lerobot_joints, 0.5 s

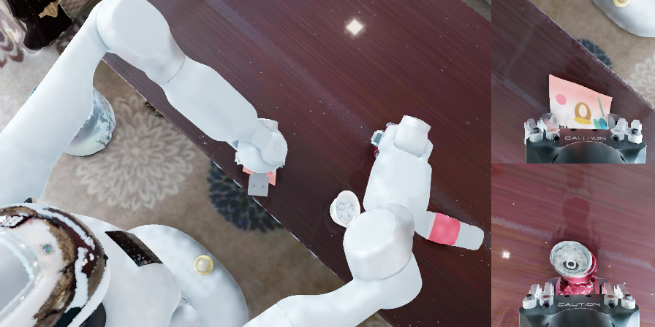R joints -150 -77 64 47 -45 31 -1, 701 -175 507, 33 10 -94, -30 95 0, 51. L joints -33 -79 100 -91 -11 28 49, 438 35 505, 14 11 -98, -63 78 0, 75. Camera 177 -161 1765, 18 17 -97, 69 -72 0
{"right_j1.pos": -150.0, "right_j2.pos": -76.6, "right_j3.pos": 64.2, "right_j4.pos": 47.1, "right_j5.pos": -45.1, "right_j6.pos": 30.9, "right_j7.pos": -0.8, "right_grip.pos": 51, "left_j1.pos": -33.3, "left_j2.pos": -78.9, "left_j3.pos": 100.1, "left_j4.pos": -90.6, "left_j5.pos": -11.4, "left_j6.pos": 28.0, "left_j7.pos": 49.3, "left_grip.pos": 74}

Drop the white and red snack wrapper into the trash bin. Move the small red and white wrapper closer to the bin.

{"right_j1.pos": -144.0, "right_j2.pos": -75.6, "right_j3.pos": 64.0, "right_j4.pos": 55.6, "right_j5.pos": -47.3, "right_j6.pos": 30.3, "right_j7.pos": -0.9, "right_grip.pos": 26, "left_j1.pos": -42.6, "left_j2.pos": -72.1, "left_j3.pos": 100.4, "left_j4.pos": -100.6, "left_j5.pos": -12.9, "left_j6.pos": 27.6, "left_j7.pos": 54.8, "left_grip.pos": 44}
